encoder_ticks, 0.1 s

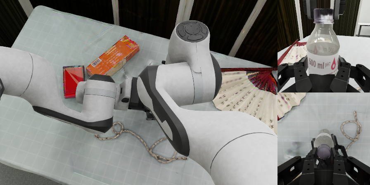R joints 9 12 17 -116 -4 127 70, 535 -7 223, 0 0 -100, -100 -4 0, 28. L joints 46 49 -53 -127 -86 137 118, 538 -11 124, 26 -95 -16, -96 -27 0, 55. Camera 160 -18 1028, 38 13 -91, 33 -94 0
2147,2183,2237,729,1999,3497,2848,28,2568,2605,1449,600,1068,3606,3390,55

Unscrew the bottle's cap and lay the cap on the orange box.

2136,2182,2248,729,1998,3494,2570,0,2567,2605,1451,600,1068,3609,3390,15
